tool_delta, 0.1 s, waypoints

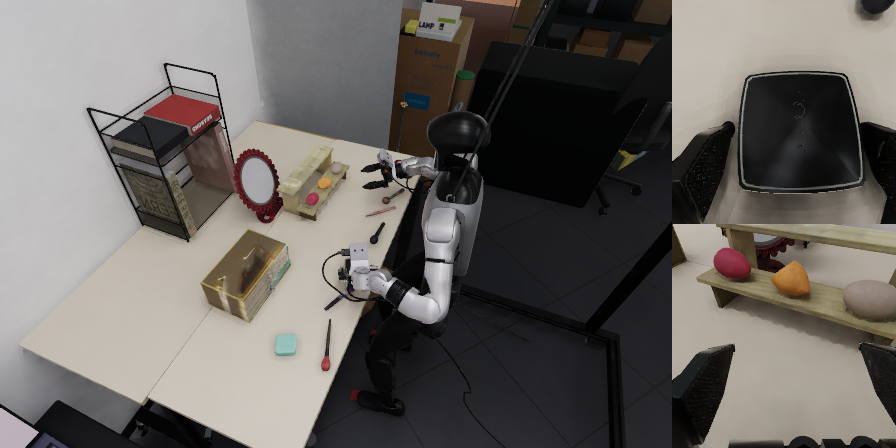R 101 883 1097, -95 30 1, 0 -2 100, 82. L 62 964 758, -5 66 75, 100 -1 7, 82. Camera 974, 0 71 70, 100 0 0

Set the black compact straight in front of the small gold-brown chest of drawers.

L501501501499500500500
